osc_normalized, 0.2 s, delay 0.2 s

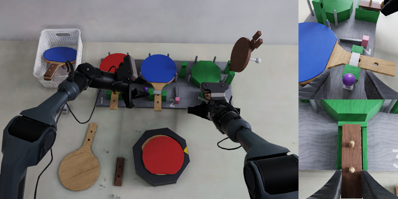R 442 -233 54, 55 2 -83, 2 -100 -2, 23. L 489 -9 86, 19 -78 -59, -97 -24 0, 44. Camera -2 -50 946, 46 2 -89, 4 -100 0

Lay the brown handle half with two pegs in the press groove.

[-0.001, 0.003, 0.009, 0.000, 0.000, 0.000, 1.00, 0.000, 0.000, 0.000, 0.000, 0.000, 0.000, 0.08]
